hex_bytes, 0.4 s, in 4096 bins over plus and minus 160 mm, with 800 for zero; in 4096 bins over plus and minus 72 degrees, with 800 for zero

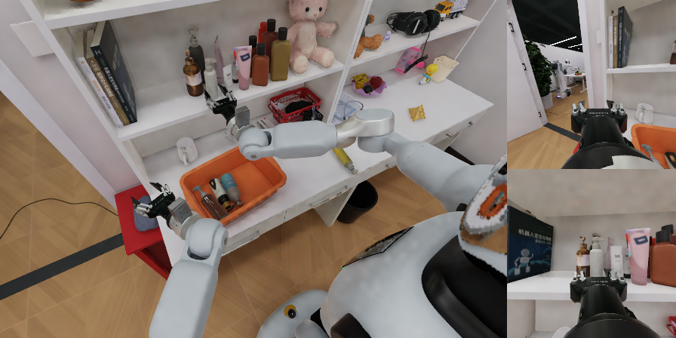R -153 505 766, -51 -14 85, 86 1 52, 57. L -352 629 401, -79 18 59, 61 7 79, 68. Camera 895, 0 79 61, 100 0 0

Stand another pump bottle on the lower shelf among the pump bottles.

8A981C41A85582D7A454280080080080080080053B
